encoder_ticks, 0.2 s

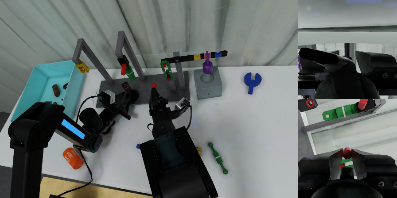R joints 29 136 56 86 6 103, 484 12 157, 91 42 5, 6 -25 97, 16. L joints -5 150 58 84 21 3, 526 168 44, 90 -41 -14, 41 91 0, 37. Camera 165 -189 705, 45 32 -84, 20 -95 -26
2372,3596,2688,3023,2113,3215,16,1993,3758,2713,3007,2286,2087,37

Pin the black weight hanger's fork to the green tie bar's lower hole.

2372,3596,2688,3023,2113,3215,0,1989,3768,2738,2991,2286,2087,38
